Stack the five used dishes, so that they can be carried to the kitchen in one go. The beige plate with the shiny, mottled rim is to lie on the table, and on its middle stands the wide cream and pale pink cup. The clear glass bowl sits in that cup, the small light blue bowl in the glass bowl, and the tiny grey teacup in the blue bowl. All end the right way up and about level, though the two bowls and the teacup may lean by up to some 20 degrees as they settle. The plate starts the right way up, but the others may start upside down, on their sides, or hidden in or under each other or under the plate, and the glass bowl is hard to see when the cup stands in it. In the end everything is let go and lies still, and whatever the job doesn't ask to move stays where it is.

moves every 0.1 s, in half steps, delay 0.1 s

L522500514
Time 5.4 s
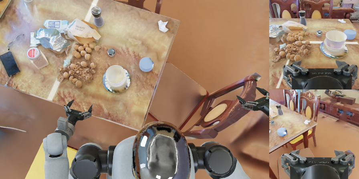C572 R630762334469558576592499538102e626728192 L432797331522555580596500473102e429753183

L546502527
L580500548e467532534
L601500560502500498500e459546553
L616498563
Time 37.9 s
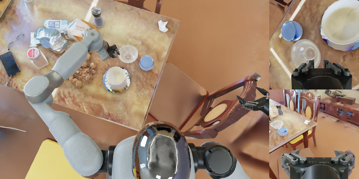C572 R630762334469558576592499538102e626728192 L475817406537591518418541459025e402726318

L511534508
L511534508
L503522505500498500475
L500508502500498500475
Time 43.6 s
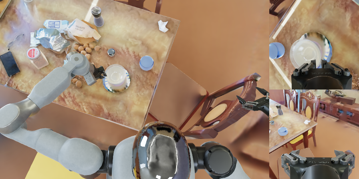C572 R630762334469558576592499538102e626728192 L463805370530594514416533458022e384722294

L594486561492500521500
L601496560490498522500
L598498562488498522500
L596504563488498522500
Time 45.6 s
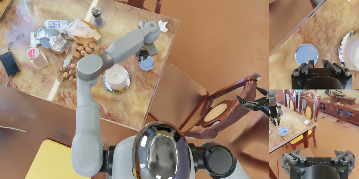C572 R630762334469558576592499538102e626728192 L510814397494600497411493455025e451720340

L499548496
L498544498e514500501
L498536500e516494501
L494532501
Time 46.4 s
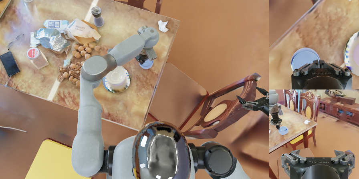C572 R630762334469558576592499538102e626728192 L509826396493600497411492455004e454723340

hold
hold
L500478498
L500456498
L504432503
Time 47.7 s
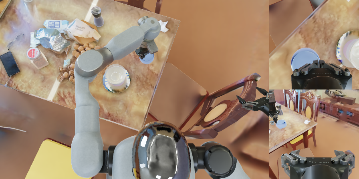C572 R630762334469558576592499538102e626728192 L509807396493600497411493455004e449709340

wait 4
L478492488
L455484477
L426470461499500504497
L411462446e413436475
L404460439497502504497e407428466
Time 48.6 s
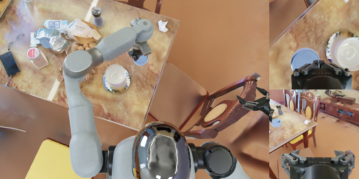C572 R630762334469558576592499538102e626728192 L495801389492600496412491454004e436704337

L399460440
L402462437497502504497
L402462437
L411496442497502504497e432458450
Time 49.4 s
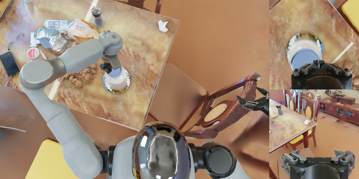C572 R630762334469558576592499538102e626728192 L463802370489599494412487455004e410691323

L500512500e507496503
L501498506e506490501
L501498504
hold
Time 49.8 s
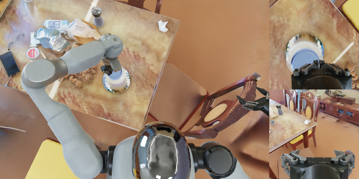C572 R630762334469558576592499538102e626728192 L463804370488599493412486455004e411691324

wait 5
L502514498
L507530495502502500497
L503536493
L502530492e515498509
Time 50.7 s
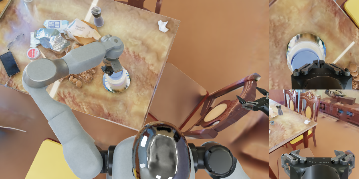C572 R630762334469558576592499538102e626728192 L464808370489599494411487456004e412692325

L498526498e515494509
L496524499
L496514499500500502514
L496506499500500502513
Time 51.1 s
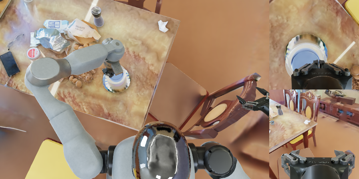C572 R630762334469558576592499538102e626728192 L464812370488599494411487456005e413692326

L498502500500500500510
hold
hold
hold
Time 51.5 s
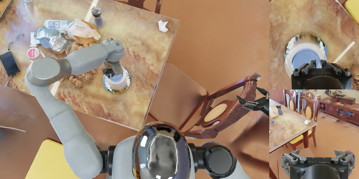C572 R630762334469558576592499538102e626728192 L464812370488599494411487456015e413692326

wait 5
L502480500
L506458503
L507450536506502499540
L506458566513504498540
L500478596518504499540
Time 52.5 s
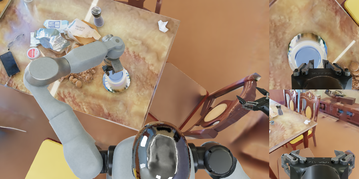C572 R630762334469558576592499538102e626728192 L464805375488599498410489457044e414690326

L501490614521506498522
L498502616521506498510
L496504617520506500500
L497522609518506499500
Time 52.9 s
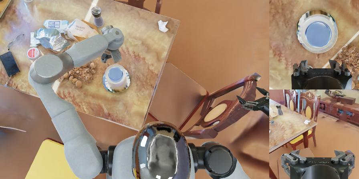C572 R630762334469558576592499538102e626728192 L464805398490599514408496461065e418693329

L497538603519504497500e522550523
L492544572515502499500e513550517
L497540548508500500500
L503518527
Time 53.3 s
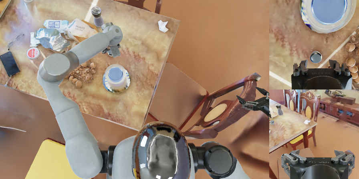C572 R630762334469558576592499538102e626728192 L464813414491597524407501464065e422699332

L500504510
L497496506
L499498504
L499498504
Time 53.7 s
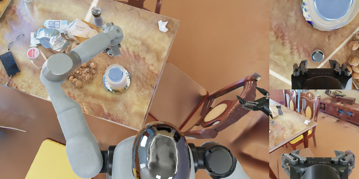C572 R630762334469558576592499538102e626728192 L464814415491597524407501464065e423701333

hold
hold
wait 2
L498516508
L497532514
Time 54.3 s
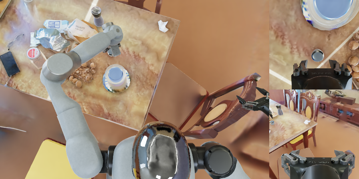C572 R630762334469558576592499538102e626728192 L464814416491596525407501464065e424702333

L493542513
L491542513
L492536511
L493534507
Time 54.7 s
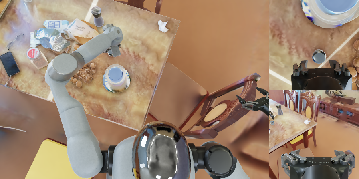C572 R630762334469558576592499538102e626728192 L463822419491597525407501464065e427706335

L495532507
L495532507
L495520505500500500460
L496506501500500500460e496512499
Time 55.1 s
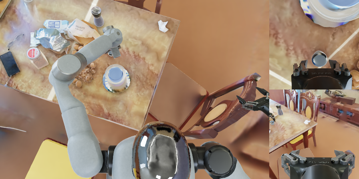C572 R630762334469558576592499538102e626728192 L463828420491597525407501464055e428710335

L498500500500500500460
L498502498500498500460
L498502498500500500460
L498502498500500500460
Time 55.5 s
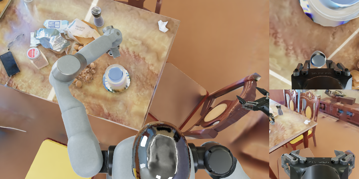C572 R630762334469558576592499538102e626728192 L463828420491596525407501464044e428710335

L498480498
L498458498
L502432502
L504424501
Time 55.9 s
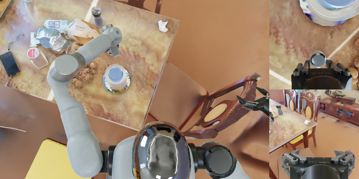C572 R630762334469558576592499538102e626728192 L462820420491596525407501464044e426707334

L506432501
L504442499e485484491
L503470496e489498494
L504490501
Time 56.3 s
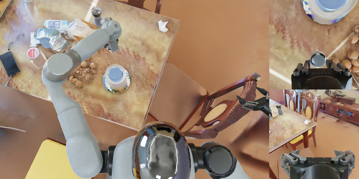C572 R630762334469558576592499538102e626728192 L462809420491596525407501463044e423702333

hold
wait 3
L505490474500498500490
L509480451
L520466416502496500490
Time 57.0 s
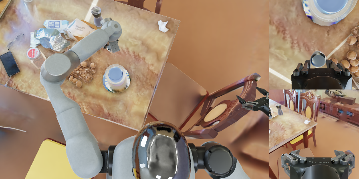C572 R630762334469558576592499538102e626728192 L463807416490596525407501462044e420700331

L529458393504494503490
L535454378504498501490
L536454375502498500490e452480464
L530466375502496500490e461488470
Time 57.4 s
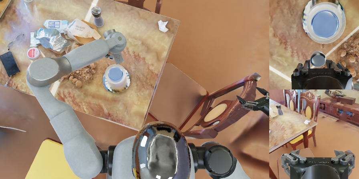C572 R630762334469558576592499538102e626728192 L467798393487595527410500457044e412694325

L533480380504498501490
L521516421
L512550459
L499540485
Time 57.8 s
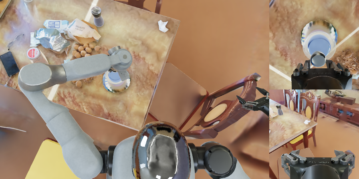C572 R630762334469558576592499538102e626728192 L471800378486595529410501456044e407693322

L499514494
hold
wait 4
L500514502502498502490
L500530502501498504490
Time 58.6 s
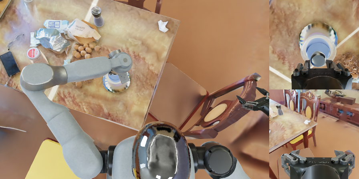C572 R630762334469558576592499538102e626728192 L471802377486594530411500455044e408695323

L498538498
L496532501499500504490
L495526503e515500509
L498526500
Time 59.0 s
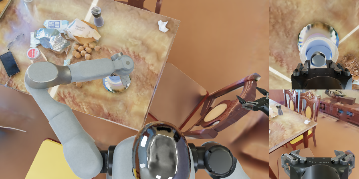C572 R630762334469558576592499538102e626728192 L471809377484594529410498456044e411697325

L496522499
L496524499
L498516502500498500514
L496506501500498500506
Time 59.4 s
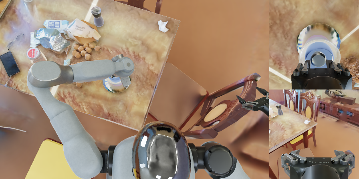C572 R630762334469558576592499538102e626728192 L471813377483594529411498455045e412698326

L498502502500500500505
L498502500
hold
hold
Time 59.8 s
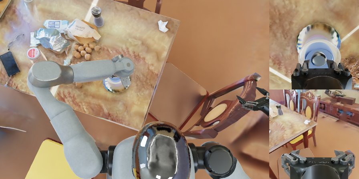C572 R630762334469558576592499538102e626728192 L471813377483594529411498455051e412697326

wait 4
L500478502
L499456504
L487432504500500500540
L472424497500500500540
L443424487500500498540
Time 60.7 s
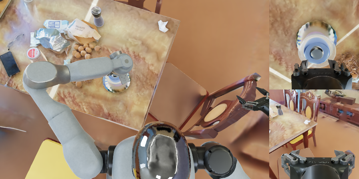C572 R630762334469558576592499538102e626728192 L467801378483594529411498455080e407693321

L425430476500500498522
L432448475500500500510
L453462481e464474452
L478480490e486480477
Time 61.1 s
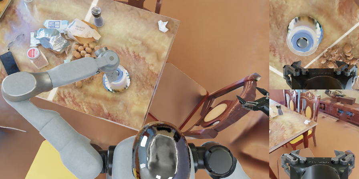C572 R630762334469558576592499538102e626728192 L454790374484594529411498455101e397688310

L494492497
L503502494
L503500496
hold
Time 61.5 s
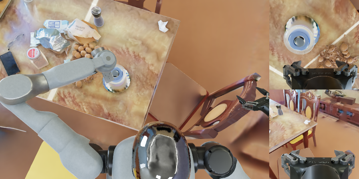C572 R630762334469558576592499538102e626728192 L453789374483594529411498455101e395687308

hold
hold
hold
hold
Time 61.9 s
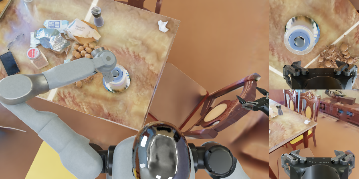C572 R630762334469558576592499538102e626728192 L453789374484594529411498455101e395687308

hold
hold
hold
hold
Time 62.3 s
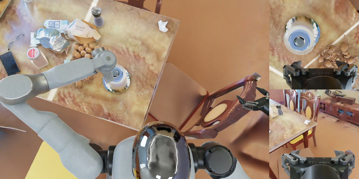C572 R630762334469558576592499538102e626728192 L453789374484594529410498455101e395687308

hold
hold
hold
hold
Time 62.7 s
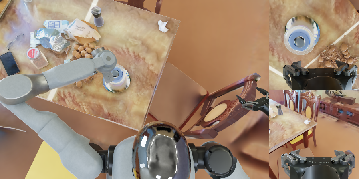C572 R630762334469558576592499538102e626728192 L453789374484594529410498455101e395687308

done
